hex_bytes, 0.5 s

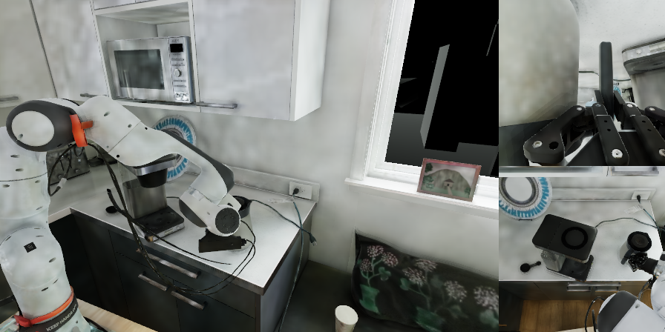R -165 561 869, -30 50 81, -95 -12 -28, 17. Camera 693, -1 37 93, 100 1 0

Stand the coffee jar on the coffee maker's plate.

6A18AE7336A07F5686FFF
